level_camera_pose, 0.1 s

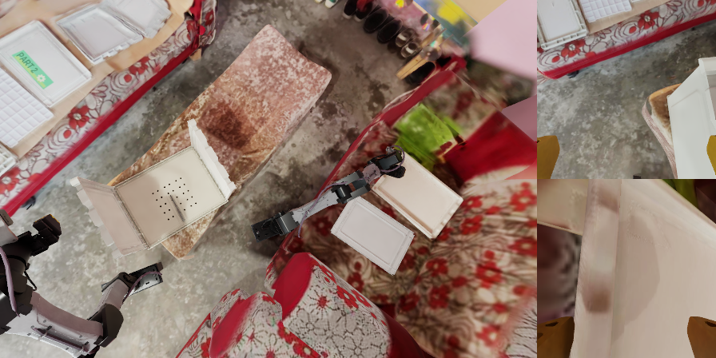R 883 1203 300, 84 55 3, 50 -75 -43, 71. L -487 787 -3, -32 75 57, 87 0 49, 94. Camera 1180, 18 97 18, 98 -18 0
R721801325584555503550425457071 L378697249468575557587500549094

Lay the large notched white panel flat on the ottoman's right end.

R721795318590541486536412470070 L378697249468576557587500549094
